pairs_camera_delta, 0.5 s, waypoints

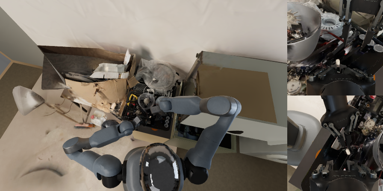R 93 185 1157, -19 44 88, -29 -88 38, 36. L 46 194 1204, 55 -11 83, 61 73 -31, 8. Camera 1201, 1 -40 -92

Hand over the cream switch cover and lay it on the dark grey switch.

R: position x=+29 y=-46 z=-22 rotation rx=+1.0 ry=+4.1 rz=+11.2 grip=+8 | L: position x=+0 y=+3 z=+6 grip=-8
